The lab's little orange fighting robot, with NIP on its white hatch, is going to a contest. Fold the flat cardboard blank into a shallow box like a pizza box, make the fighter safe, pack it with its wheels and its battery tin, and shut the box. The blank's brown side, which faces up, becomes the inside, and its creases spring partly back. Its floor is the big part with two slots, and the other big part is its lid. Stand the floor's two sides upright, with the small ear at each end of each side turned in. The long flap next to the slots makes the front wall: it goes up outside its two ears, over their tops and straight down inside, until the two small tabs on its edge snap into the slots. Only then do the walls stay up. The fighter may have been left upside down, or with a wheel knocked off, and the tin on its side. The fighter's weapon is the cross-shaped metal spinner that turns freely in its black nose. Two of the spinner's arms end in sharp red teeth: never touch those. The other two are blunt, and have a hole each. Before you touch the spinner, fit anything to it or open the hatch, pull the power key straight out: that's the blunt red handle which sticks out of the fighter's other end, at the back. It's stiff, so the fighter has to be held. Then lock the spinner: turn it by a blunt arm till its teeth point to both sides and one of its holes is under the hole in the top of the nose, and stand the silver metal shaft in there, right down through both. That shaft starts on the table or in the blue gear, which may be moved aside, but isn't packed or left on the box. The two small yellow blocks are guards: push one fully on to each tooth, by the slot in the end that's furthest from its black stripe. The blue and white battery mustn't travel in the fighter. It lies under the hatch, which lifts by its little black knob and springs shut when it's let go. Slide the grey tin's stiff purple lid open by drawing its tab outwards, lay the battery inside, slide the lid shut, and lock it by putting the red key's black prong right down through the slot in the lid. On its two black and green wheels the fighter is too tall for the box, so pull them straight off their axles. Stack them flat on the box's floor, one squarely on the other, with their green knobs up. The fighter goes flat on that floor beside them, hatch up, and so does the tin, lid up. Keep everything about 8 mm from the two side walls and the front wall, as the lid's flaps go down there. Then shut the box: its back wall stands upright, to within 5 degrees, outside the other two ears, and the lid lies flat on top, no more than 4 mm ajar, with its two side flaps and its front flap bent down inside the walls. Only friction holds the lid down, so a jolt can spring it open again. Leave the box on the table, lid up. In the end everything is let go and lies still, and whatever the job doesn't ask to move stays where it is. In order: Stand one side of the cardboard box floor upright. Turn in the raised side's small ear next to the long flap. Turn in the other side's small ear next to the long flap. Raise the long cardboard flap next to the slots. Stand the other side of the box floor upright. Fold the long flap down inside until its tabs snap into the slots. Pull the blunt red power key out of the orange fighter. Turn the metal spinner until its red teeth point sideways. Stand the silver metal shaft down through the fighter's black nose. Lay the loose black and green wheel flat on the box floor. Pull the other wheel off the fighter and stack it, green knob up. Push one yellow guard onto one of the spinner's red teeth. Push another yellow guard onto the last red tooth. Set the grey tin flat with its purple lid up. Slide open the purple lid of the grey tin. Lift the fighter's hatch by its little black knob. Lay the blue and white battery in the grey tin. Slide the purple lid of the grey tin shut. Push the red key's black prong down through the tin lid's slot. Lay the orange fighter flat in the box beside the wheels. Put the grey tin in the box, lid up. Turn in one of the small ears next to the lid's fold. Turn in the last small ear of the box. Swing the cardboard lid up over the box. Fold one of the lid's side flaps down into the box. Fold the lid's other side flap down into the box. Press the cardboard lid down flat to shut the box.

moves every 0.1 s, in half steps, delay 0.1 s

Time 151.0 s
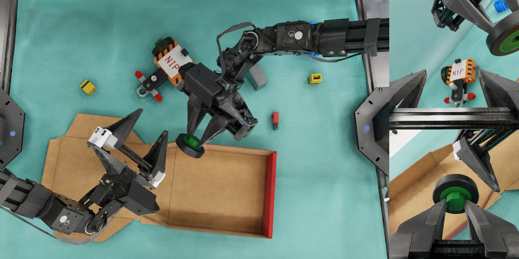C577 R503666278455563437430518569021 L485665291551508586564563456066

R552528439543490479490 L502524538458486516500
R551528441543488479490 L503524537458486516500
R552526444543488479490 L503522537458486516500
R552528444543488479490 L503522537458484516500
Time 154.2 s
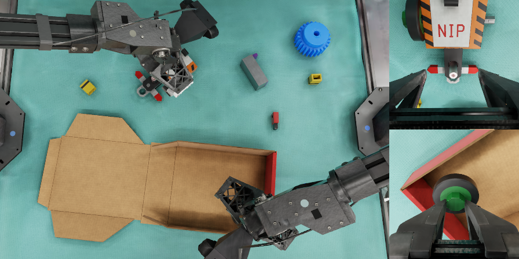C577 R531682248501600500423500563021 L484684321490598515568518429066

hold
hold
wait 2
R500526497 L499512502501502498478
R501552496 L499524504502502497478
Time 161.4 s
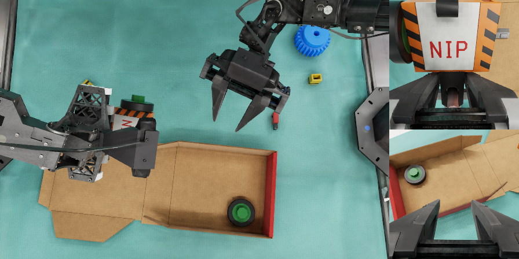C577 R516658286467562429410502543038 L462662285509593536486537408028

R447502535476500509500 L552528476507524500490
R456504530481500506500 L553524479506520499490
R465502524484500505500 L549520481504516498490
R470502520486502505500 L547518483504512498490
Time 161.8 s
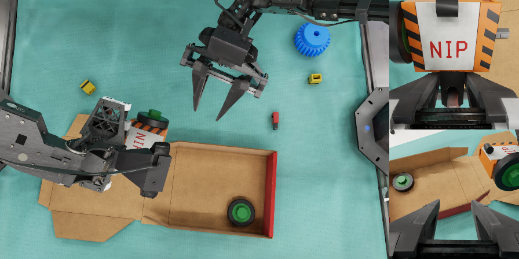C577 R507658290466551421409501541038 L468667282512592538474540412028

R477502518488502503500 L542514484502510497490
R480502517490504503500 L535510486502510497490
R484502515492502501500 L532506487502508497490
R484500515492504501500 L529506487502506497490
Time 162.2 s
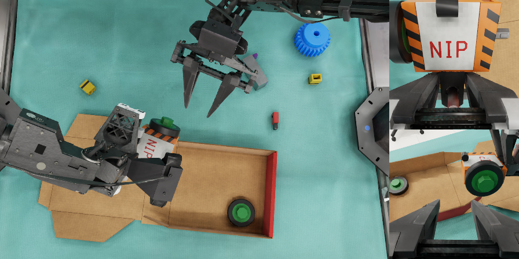C577 R503658292465547419408501540038 L473670281514591539468542415028

R487500515492504501500 L528506489502506497490
R487502515492504501500 L528506489501506496490
R488502516492502501500 L526506489501506496490
R492500514493502500500 L523502489
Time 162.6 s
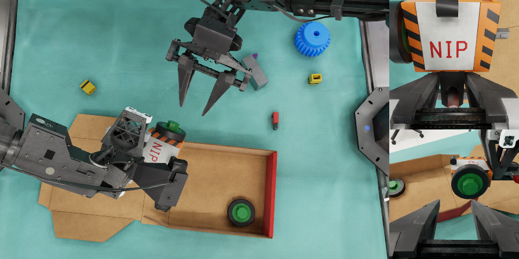C577 R501658293465545418408501539038 L475672280515591540466542416028

R495500514496504499500 L519498491
R497500510496504499500 L516496492
R499500512496504499500 L515496493
R499500512496504499500 L515496493
R497500510496504499500 L515496493
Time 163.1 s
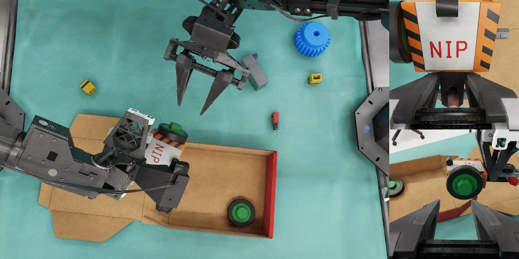C577 R501658293465544417408501539038 L476672280516590540465543417028

R498500509 L510496493
R499500504 L506498495
L504500498
hold
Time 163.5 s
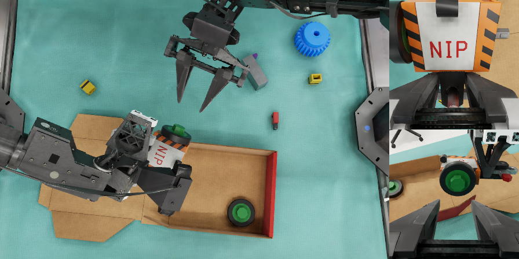C577 R500658294464543417408501540038 L477672279518590539465543417028

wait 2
R492508484
R485514469497498500500
R482518460
R483516455
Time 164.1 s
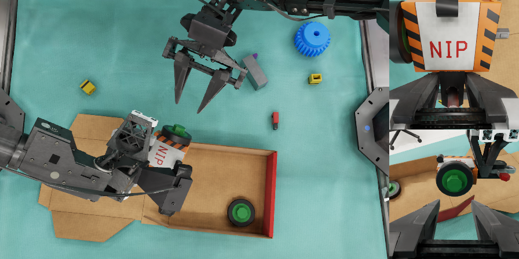C577 R499660293463542417409502541038 L478672279518590539465543417028

R489508467499496502500
R492506474
R492506477
R492508474
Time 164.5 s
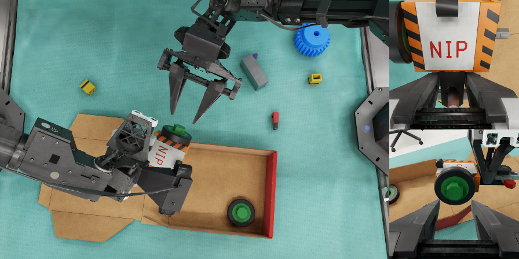C577 R497661289464541416409502541038 L478672279518590539465543417028

R495508474
R495506474
R495508476
R496508475
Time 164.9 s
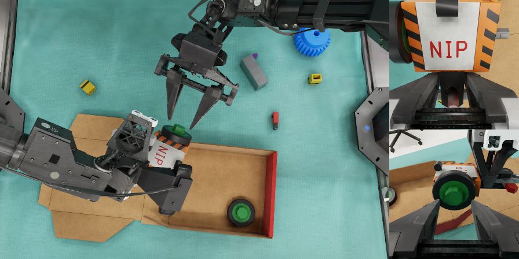C577 R496662287464541416409502541038 L478672279518590539465543417028

R498506479
R500504483
R501502486
R502502487
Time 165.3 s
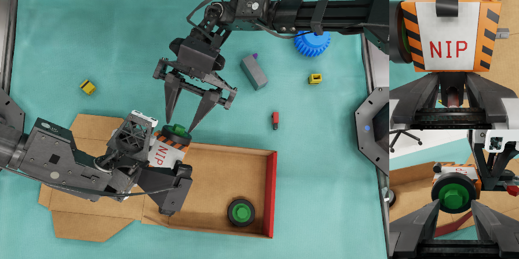C577 R495663285464541416409502541038 L478672279518590539465543417028

R502502487
R502502487
R503502490
R502502494
hold
R503502500500500500461
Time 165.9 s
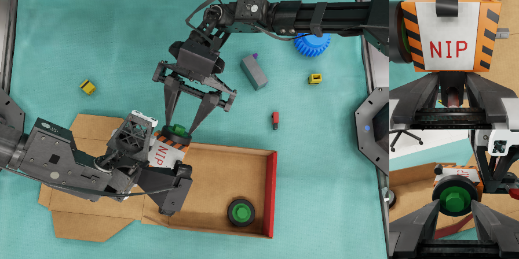C577 R495663284464541416408502540038 L478672279518590539465543417028

R503502500500500500461
R501500498500500500476
R500500500500500500479
R500500500500500500479
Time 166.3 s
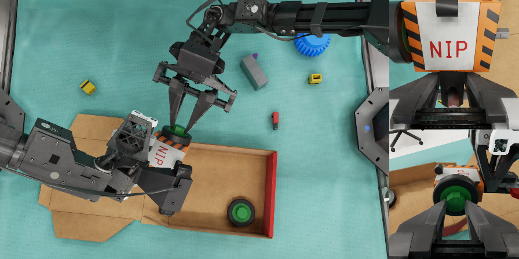C577 R495663284464541416408502540021 L478672279518590539465543417028

R500500500500500500479
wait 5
R504496508
R508492516
R511486526
R513484532
R517478545
R518474550 L494502498
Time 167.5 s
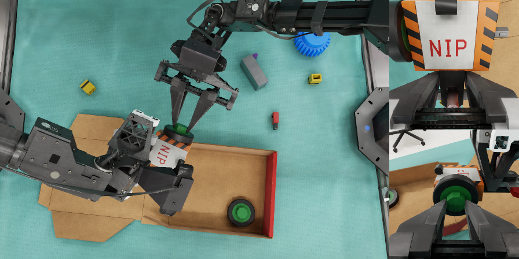C577 R497663285465540415408503539021 L479671279519590540465544417028

R516472549 L492504497
R512470544 L491506496
R507470538 L494504498
R506470529 L496504502
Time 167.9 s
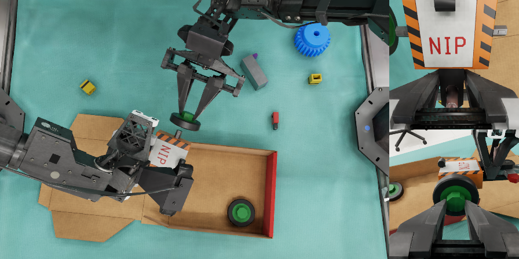C577 R500662291466540415408504538021 L478671278518590539465543417028

R503470527 L498504503
R501470528 L499502502
R502470531
R500472527
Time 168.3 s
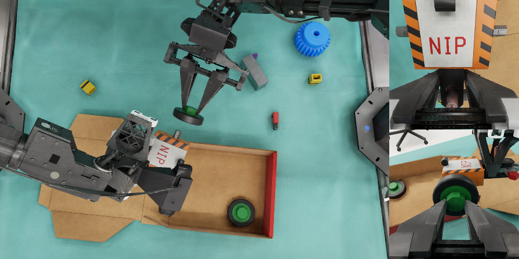C577 R501661293467540415408504538021 L477672279518590539465543417028

R498474523
R497476518
R497478515
R495478514
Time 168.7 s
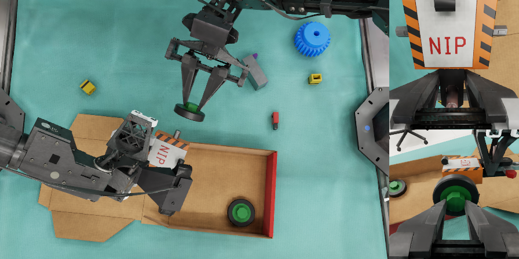C577 R501660294466540415408504538021 L478672279518590539465543417028

R496482512
R498490506
R500496503
hold
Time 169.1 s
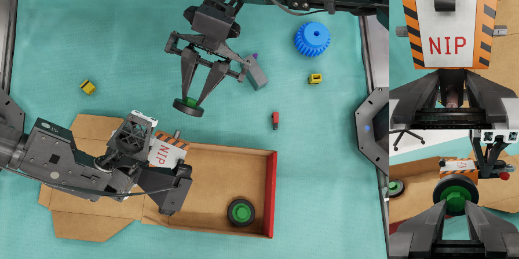C577 R501657296465541416408502539021 L478672279518590539465543417028

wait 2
R527498487509502494490
R553498475518504489490
R573502465523506485490
R554506470516502489490
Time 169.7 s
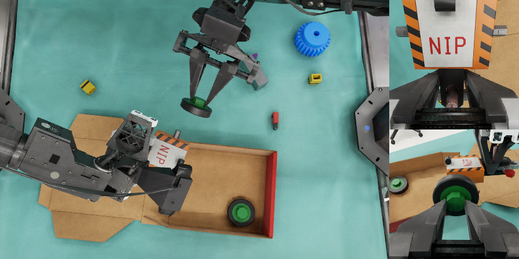C577 R506656295464548420409502542021 L478672279518590540465543417028

R551514461518502486490
R561522451521504481490
R561522451523504482490
R554526448523502482490 L508474513498512503490
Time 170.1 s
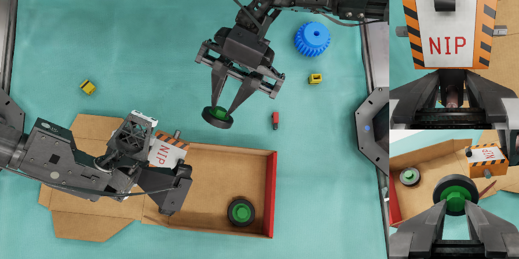C577 R516656290465560428411503546021 L478672279518590540465543417028

R546532447524502481490 L517448527495522506490
R542534449526502482490 L522432534491522506490
R541538441530504480490 L532424544488526503490
R545544436535506476490 L536424546486532505490
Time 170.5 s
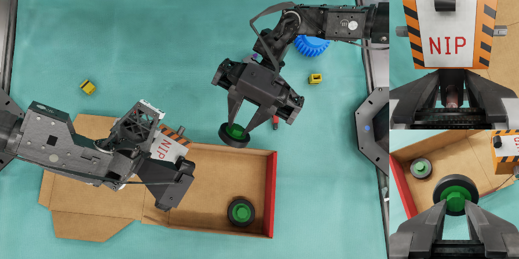C577 R523658282469573440413504550021 L479666283517592535450539423028

R532538449525502483490 L525444533490520500490
R535538449526500482490 L527472535490522500490
R538544448532504477490 L531494535488532503490
R530536455525500483490 L529496529489522502490
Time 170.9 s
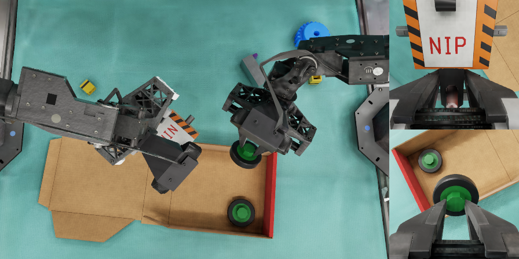C577 R529662274475586455417505555021 L483660289519594527434532432028

R531540448527498483490 L530506537488520503490
R532544449533504479490 L534516538488532506490
R527552433541502475490 L539522548487538508490
R517556430542500474490 L540522554484536508490
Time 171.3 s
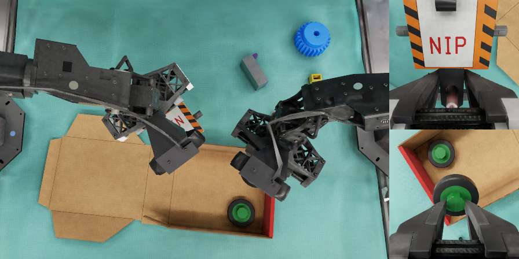C577 R534666265484594471420505560021 L487662296519597518420526445028

R497558436537500477490 L540522554484536508490
R486560442531500481490 L541522552484536508490
R479556447528498486490 L538536546486536509490
R478554452526498485490 L535548543487534508490
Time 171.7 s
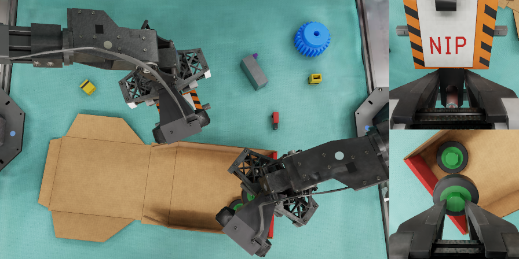C577 R534672256494599489423503564021 L492666305515598508408517464028

R485544467518498489490 L526536529489522504490
R493532482510496493490 L524540525489516502490
R499522492505496496490 L523550522490518503490
R501520496504496498490 L523558522490518503490
